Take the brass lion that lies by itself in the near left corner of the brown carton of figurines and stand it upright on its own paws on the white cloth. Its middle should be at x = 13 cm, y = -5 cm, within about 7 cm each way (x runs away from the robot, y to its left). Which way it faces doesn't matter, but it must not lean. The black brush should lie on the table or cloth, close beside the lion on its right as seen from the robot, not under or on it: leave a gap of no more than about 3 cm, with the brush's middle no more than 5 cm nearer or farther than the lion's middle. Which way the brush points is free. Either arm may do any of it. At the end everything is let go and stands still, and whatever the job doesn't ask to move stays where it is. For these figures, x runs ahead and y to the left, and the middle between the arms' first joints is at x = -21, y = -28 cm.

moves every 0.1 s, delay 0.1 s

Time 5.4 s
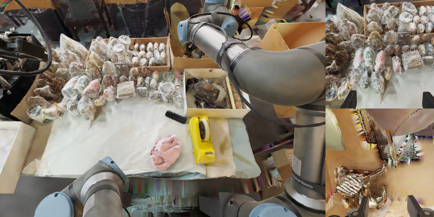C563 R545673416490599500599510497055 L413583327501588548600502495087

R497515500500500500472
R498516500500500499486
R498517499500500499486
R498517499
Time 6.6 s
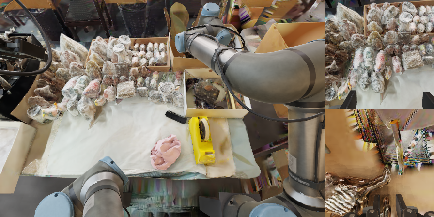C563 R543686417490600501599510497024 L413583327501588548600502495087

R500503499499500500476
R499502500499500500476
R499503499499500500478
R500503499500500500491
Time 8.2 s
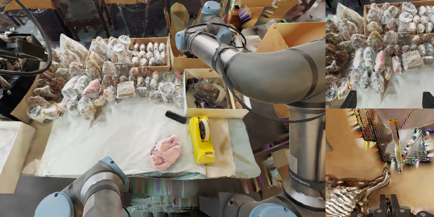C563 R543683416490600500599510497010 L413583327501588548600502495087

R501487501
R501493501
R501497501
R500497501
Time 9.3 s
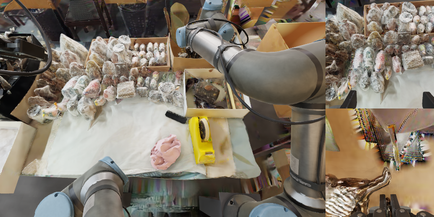C563 R544679416490600500599510497010 L413583327501588548600502495087

R490389486
R491395483
R496442489
R498485496
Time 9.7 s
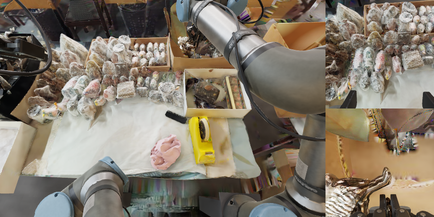C563 R541647412490600500599510497010 L413583327501588548600502495087

hold
R499502500
R499502500
R499502500
R499502500
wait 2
R488501493
R457501476
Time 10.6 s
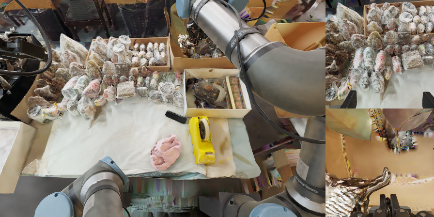C563 R541645411490600500599510497010 L413583327501588548600502495087

R416500447500499500491
R384499417500498500491
R419498437
R419500423500498500491
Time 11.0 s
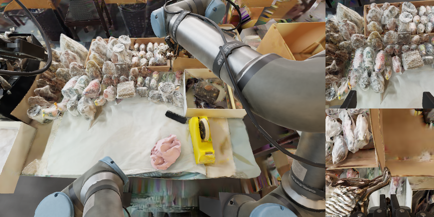C563 R512646392490600499600510499010 L413583327501588548600502495087

R417503403501498500491
R426503411
R443504412501498500491
R454506413500498500491
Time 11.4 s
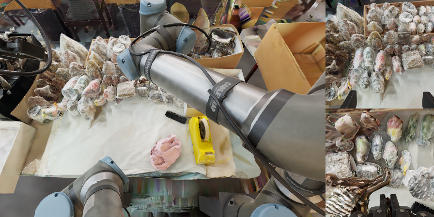C563 R486648362491600500600509501010 L413583327501588548600502495087

R449509392
R472505431
R489501468
R497499493
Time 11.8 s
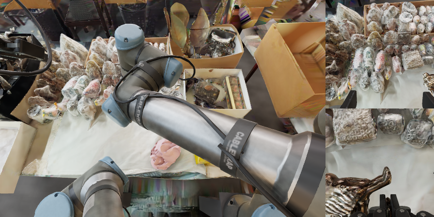C563 R472650332491600499600509503010 L413583327501588548600502495087

hold
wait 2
R497508498
R489531492
R481560483
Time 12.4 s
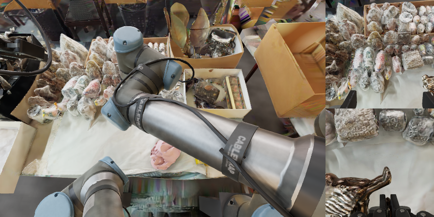C563 R471652330491600499600509503010 L413583327501588548600502495087

R479577476
R483574475
R491552480
R496526490
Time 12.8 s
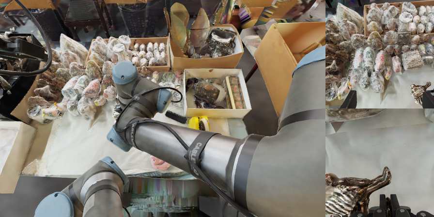C563 R464676323491600499600509503010 L413583327501588548600502495087

R500507497
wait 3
R500505500
R500509500
R500513500
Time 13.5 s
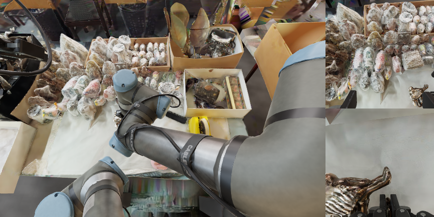C563 R464681321491600499600509503010 L413583327501588548600502495087

R500514499
R501513499
R501511499
R500508500
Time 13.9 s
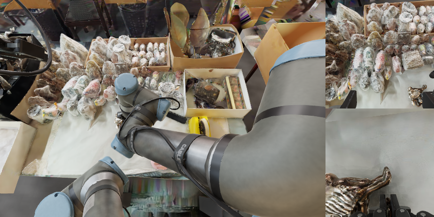C563 R464685321491600499600509503010 L413583327501588548600502495087

R500508500
R500505500500499500515
R500502500500499500515
R501502499500499500514
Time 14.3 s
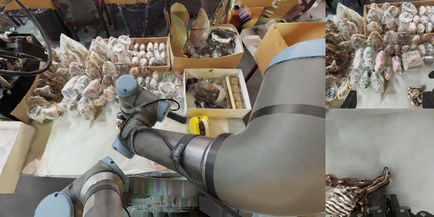C563 R463687321490600499599510503015 L413583327501588548600502495087

R501502499
hold
hold
hold
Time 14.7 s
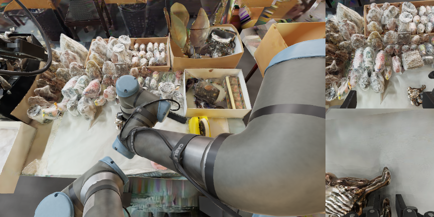C563 R464687321490600499599510504024 L413583327501588548600502495087

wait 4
R501494500
R501489500
R501484500
R500483501
R501482501
R500483502500501500500
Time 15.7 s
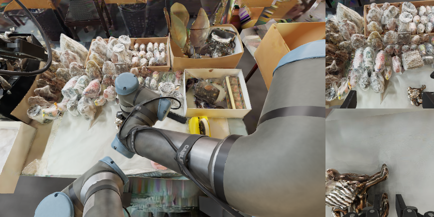C563 R464683321491600499599509504024 L413583327501588548600502495087

R496485501500506499515
R491488501500510498515
R490491500500511497530
R491493501500509498517
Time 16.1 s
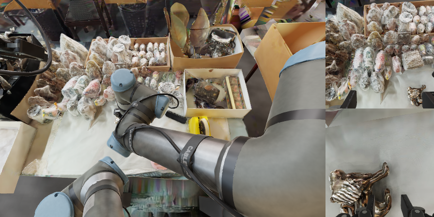C563 R463679321492600499600508496040 L413583327501588548600502495087

R493496501500508498515
R493497501500507498500
R494497500500506498516
R494497500500505498516
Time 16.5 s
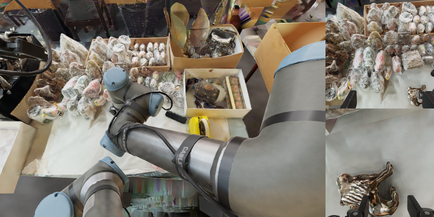C563 R460677321495600500599505487056 L413583327501588548600502495087

R495497500500505499514
R495497501500505499500
R496498501500504499500
R496498501500504499500
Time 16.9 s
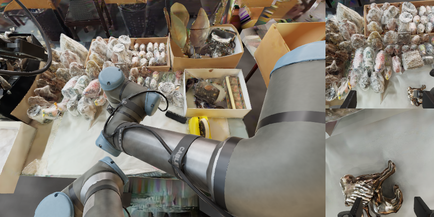C563 R459676321497600500598503481072 L413583327501588548600502495087

R497499500500503499500
R497498500500503499516
R497498500500502499516
R497498501500503499515
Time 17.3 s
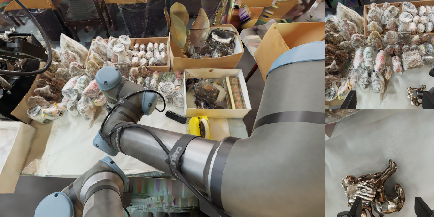C563 R458676321498600500597502477080 L413583327501588548600502495087

R497499501500503499500
R497498501500503499500
R497498500500503500500
R497498500501503500500
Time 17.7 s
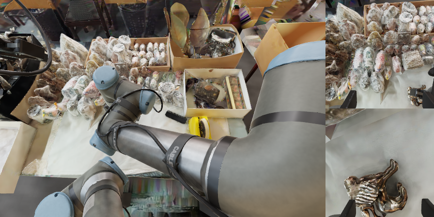C563 R457676321499600499596501474088 L413583327501588548600502495087

R497498500501503500500
R497498500500503499500
R497498501
R497499500500502499500
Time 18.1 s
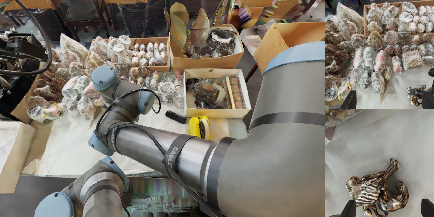C563 R456675321500600500596500470088 L413583327501588548600502495087

R499499500500524500500
R500499500500547500500
R500499501500564500500
R500498501500564500500
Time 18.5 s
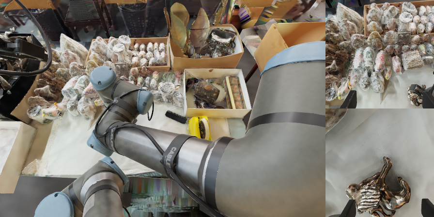C563 R456675321500600499579499438088 L413583327501588548600502495087

R499498501501564500500
R499498500501563500500
R499498500501540500500
R500498500500517500500
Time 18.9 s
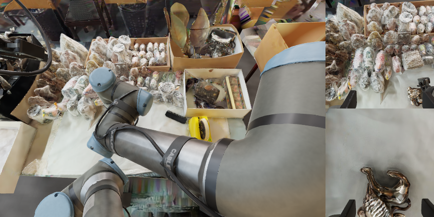C563 R456675321500600500513500401088 L413583327501588548600502495087

R500498501
R500498501
R499498501
hold
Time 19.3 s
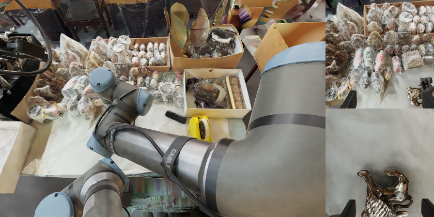C563 R456675321501600500505500400088 L413583327501588548600502495087

hold
R502503500500500492500
R503507500501500484500
R504511500501500478500
R504512500501500478500
R505511500501501478500
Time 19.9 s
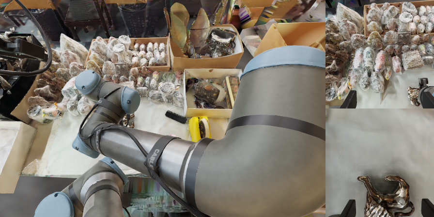C563 R457677321519598501505500400088 L413583327501588548600502495087

R504512500501500478500
R505512500501500478500
R504512500501500478500
R504511500501500477500
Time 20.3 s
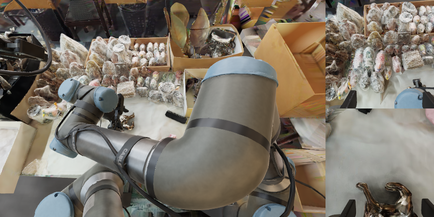C563 R459681321545589502505499400088 L413583327501588548600502495087

R504511500501500477500
R504511500501500477500
R505512500502500478500
R502508500501500486500
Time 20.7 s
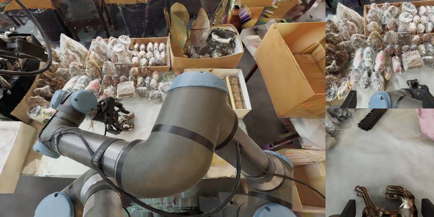C563 R460684321569573503504499400088 L413583327501588548600502495087

R501505500500500494500
R500501499500500500465
R500501500500500500465
R501501500500500500467
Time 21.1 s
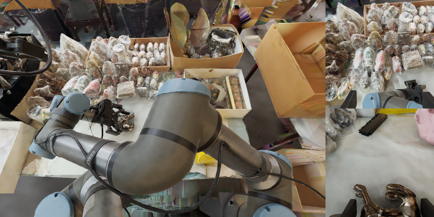C563 R461686321575566503504500400079 L413583327501588548600502495087

R500500500500500500479
R501501500500500500479
R500500500500500500479
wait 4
R500496500
R500492500
R499489500500500508490
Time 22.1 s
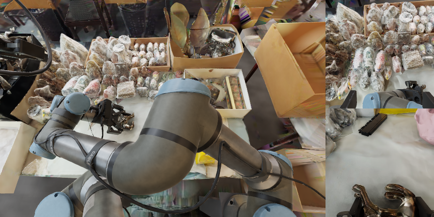C563 R461685321575566503505500400073 L413583327501588548600502495087

R498488500499500517490
R499491500499500523490
R498494500499500524490
R498497500499500523490
